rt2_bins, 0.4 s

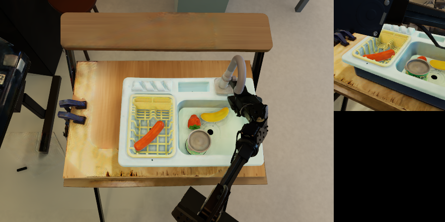R 450 -205 91, 79 13 -60, 59 9 80, 41. Camera 145 3 766, 34 -3 -94, 0 -100 4

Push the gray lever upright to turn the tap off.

0 128 128 128 128 128 128 48
